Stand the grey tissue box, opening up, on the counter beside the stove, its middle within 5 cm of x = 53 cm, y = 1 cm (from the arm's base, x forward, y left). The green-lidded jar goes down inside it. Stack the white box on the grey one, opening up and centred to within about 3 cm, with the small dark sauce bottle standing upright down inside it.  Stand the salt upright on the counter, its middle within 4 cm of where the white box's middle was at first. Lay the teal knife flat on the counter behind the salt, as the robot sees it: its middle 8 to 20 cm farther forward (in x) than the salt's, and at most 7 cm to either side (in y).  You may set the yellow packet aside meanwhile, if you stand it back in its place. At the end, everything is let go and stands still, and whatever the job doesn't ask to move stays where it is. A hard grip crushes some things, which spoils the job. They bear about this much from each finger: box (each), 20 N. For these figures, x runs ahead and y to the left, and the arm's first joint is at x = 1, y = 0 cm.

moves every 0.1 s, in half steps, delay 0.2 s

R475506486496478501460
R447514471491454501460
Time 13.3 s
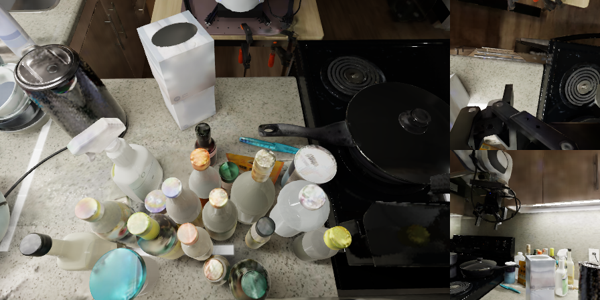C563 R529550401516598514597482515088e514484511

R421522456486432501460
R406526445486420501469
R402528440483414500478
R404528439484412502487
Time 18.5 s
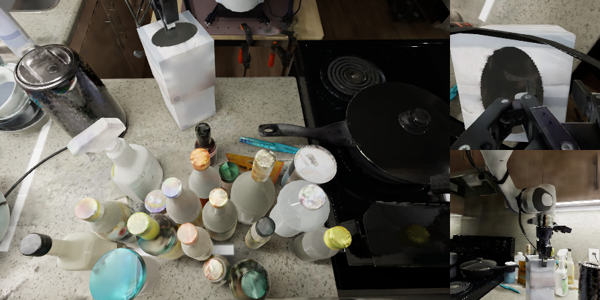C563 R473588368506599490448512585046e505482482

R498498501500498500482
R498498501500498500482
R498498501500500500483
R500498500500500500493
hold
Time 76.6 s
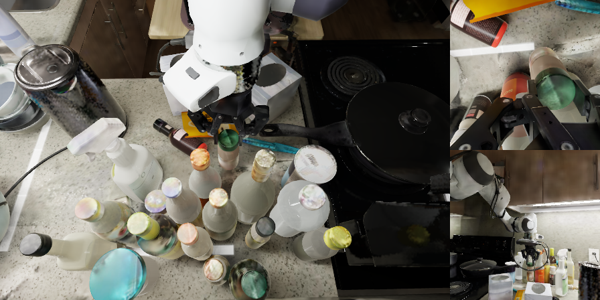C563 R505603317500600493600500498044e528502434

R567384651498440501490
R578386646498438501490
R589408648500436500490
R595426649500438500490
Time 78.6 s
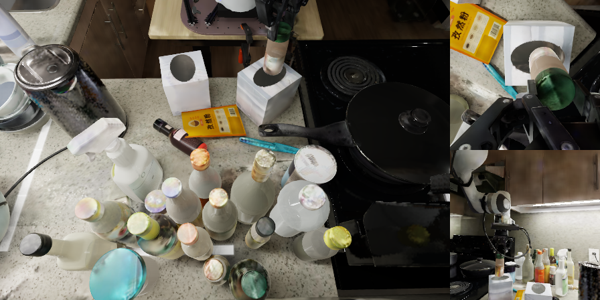C563 R532586365504600495576500565044e511481480

hold
hold
hold
hold
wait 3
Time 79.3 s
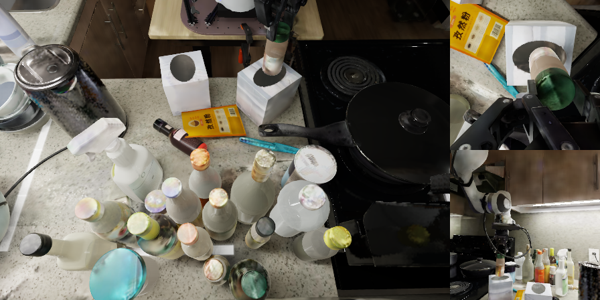C563 R532586365504600496576500564044e511481479

hold
hold
hold
hold
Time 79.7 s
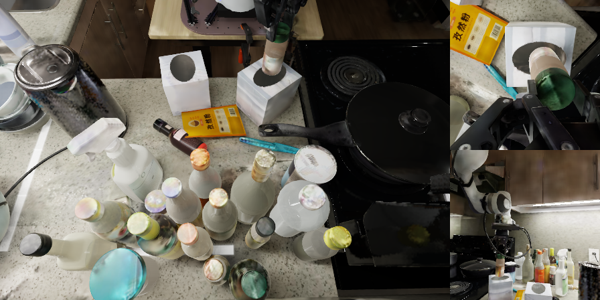C563 R532586365504600496576500565044e512481479

hold
R499504496
R498508494
R498522494
R501534494
R503558493
R505580494
R506602495
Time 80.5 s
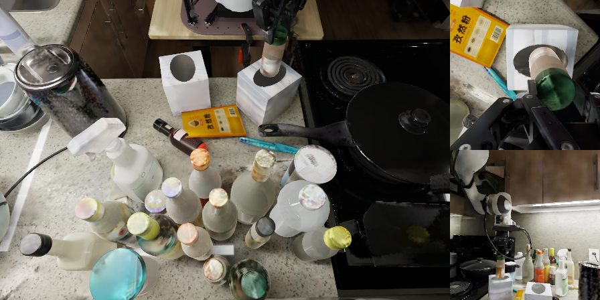C563 R531589364502600498576500565044e513481476

R507616500
R507614500
R504610499
R504592499495504496490
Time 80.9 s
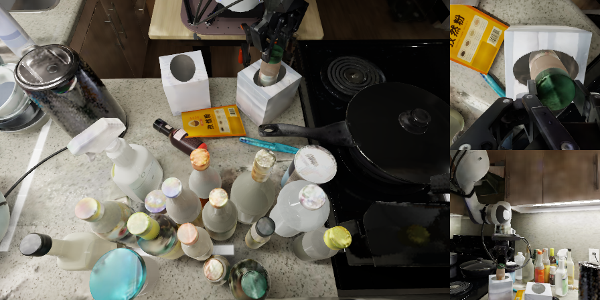C563 R531606364502600498576500565044e518482469

R504578499495504496490
R503558500495502496490
R503544500
R504532502496502495490
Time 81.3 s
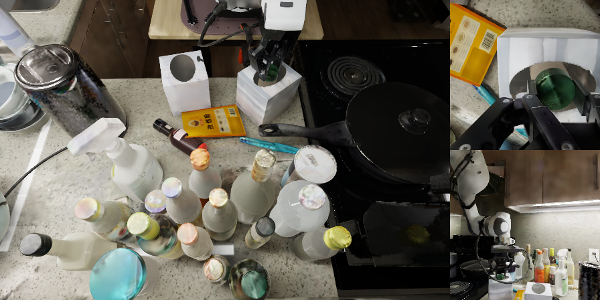C563 R531616364502600498576500565044e522484463

R504526502496502495490
R504518502495502496490
R504512502495502496490
R507508503495502496490
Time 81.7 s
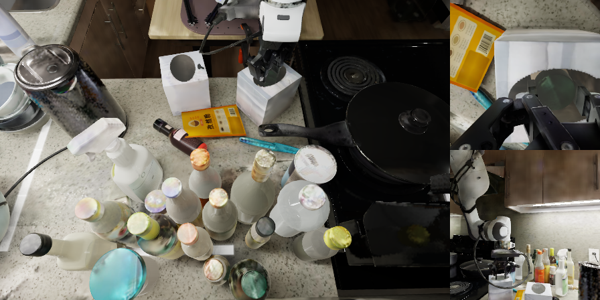C563 R531620364502600498576500565044e524485460

R507506503495502496490
R507504503495502496490
R505504504495504496490
R505504506
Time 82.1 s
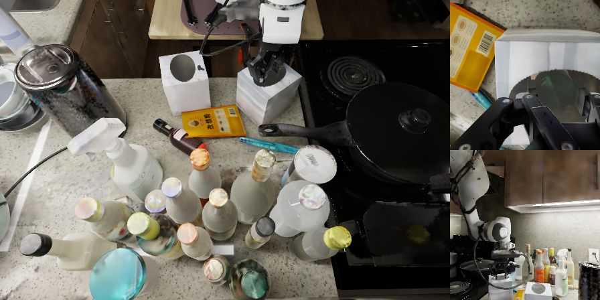C563 R531621363502600498576500565044e524485460

R505504506
R502502506
R502502506
R502500506
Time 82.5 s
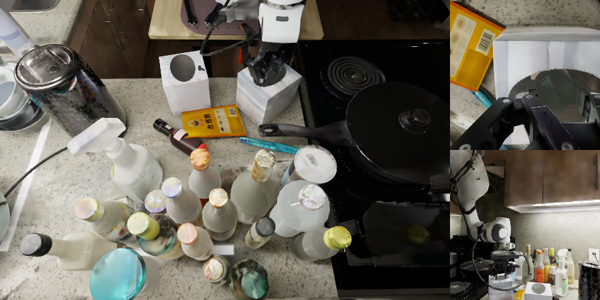C563 R531621363503600496577501564044e524485460

R502500506
R502500506
R502502506
R501502504
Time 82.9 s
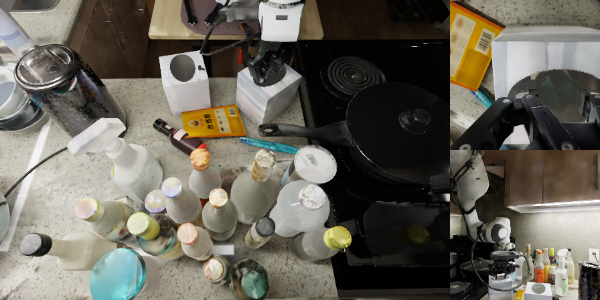C563 R532621363503600495577501564044e524485460

R500502503
R498502504
R498500504502500499514
R498500504502500499511
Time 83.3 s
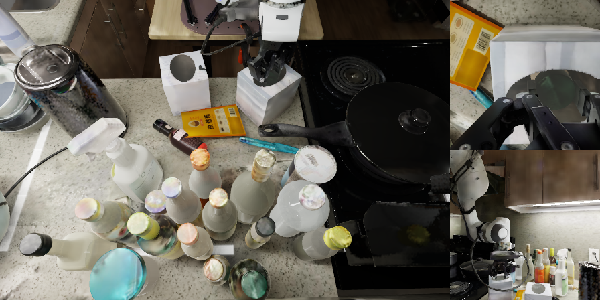C563 R532621364503600495577501564044e524485460

R500498503502498499511
R498496501501498502507
R498468494
R497444492
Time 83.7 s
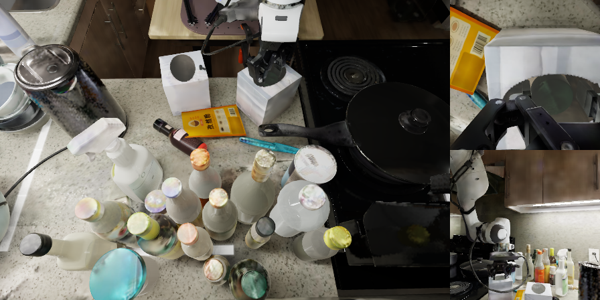C563 R532622365504600496577500564055e523485461

R493422490
R490406490
R474410477500486500500
R460418465503470500500
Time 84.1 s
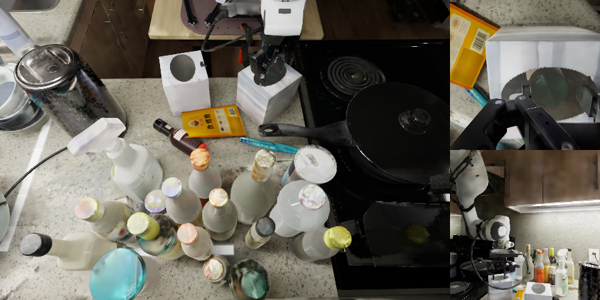C563 R533616365504600496576499565055e521484464

R434444446504444499500
R414466429507426500500
R401498414513416493500
R393524402517412493500
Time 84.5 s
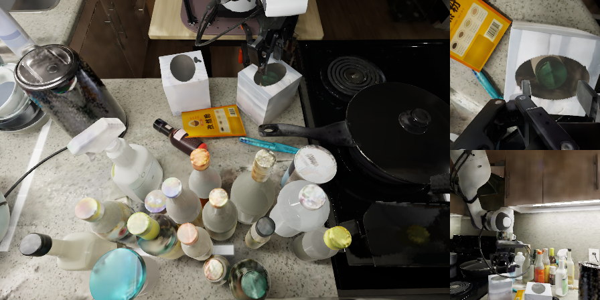C563 R527606362508600499559496580055e519484465

R388554393522410489500
R388576389526410488500
R402596388533426491500
R417610392535442494500
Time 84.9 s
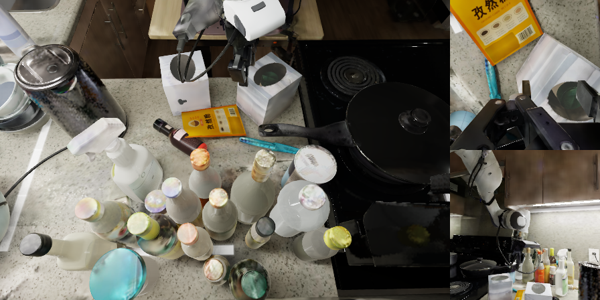C563 R510610352515598514514484598055e521492447

R444614402537462500500
R465610414537476503500
R481594430530484508500
R487576441524490510500
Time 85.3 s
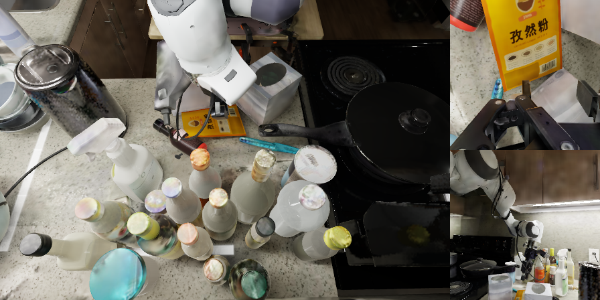C563 R502626343513593533495467594055e523509426

R489546454516492508500
R489522464509496509500
R487504472505498506500
R489496478502498506500
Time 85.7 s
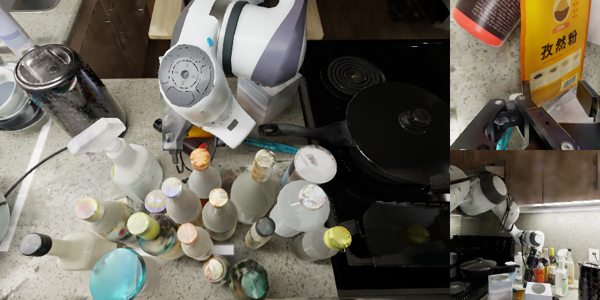C563 R502634339511591541492460591055e522520417

R490494483502500506500
R491498487502500506500
R492502489502500506500
R491504491502500506500
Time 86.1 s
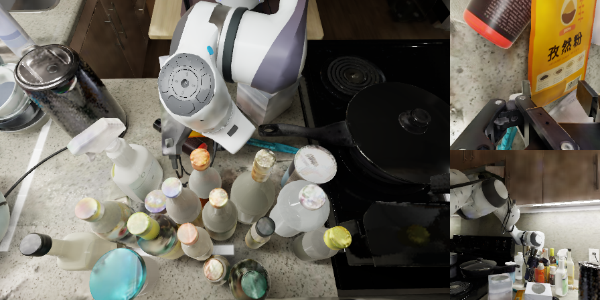C563 R502633338511591541492460591055e522523416

R494502495502500506500
R495500496
hold
hold
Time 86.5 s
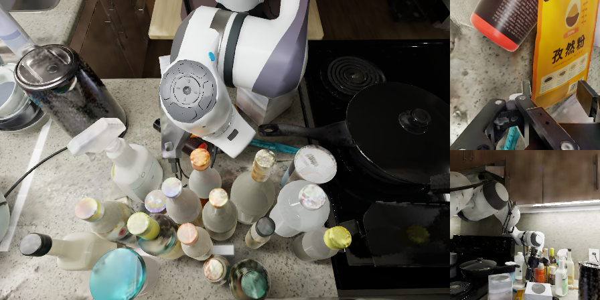C563 R501634336509590542493459591055e522524415

R500496503
R500498503
R501498504
R501498504
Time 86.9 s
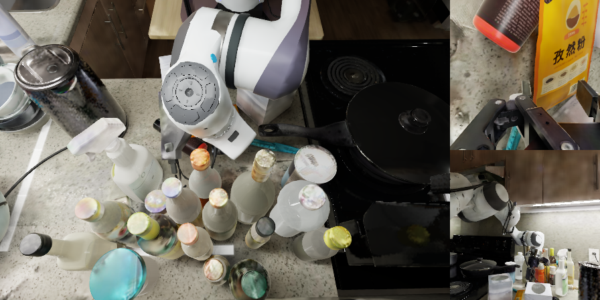C563 R501634336508590542493459591055e522525415

R501498504
R501498504
R501498504
R501498504
R502498503
R502498503
R502498503
R502498503
R502498503
R502504506
R503510508
R503514508
R502518506
R502520503
R500520500
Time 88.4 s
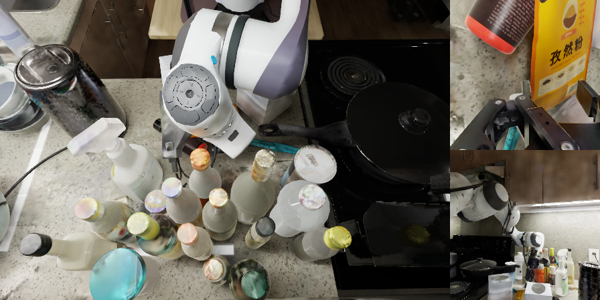C563 R501635338508590543493457590055e522524415

R502522499
R502522499
R503522500
R503524500
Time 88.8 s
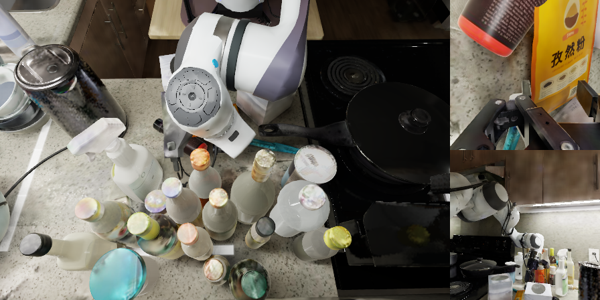C563 R501637339508590543493457590055e523524415

R502520499
R503520498
R503522498
R504520495
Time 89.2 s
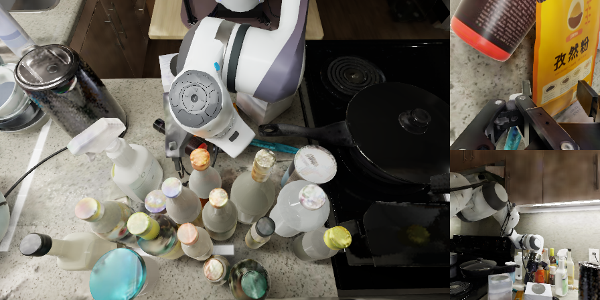C563 R501640341508590544494457590055e523524415

R504516495494498499500
R504512492493498497500
R503508490493498497500
R503506490495498496500
